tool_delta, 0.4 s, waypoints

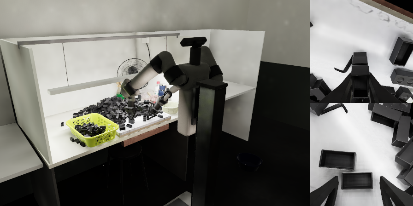R -50 734 1693, -60 80 -5, -8 0 100, 57. L -175 702 1612, -1 100 -1, -48 -1 -88, 21. Camera 753, 0 34 94, 100 0 0

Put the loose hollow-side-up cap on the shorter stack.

R500499500501501500489 L500500506501500499494
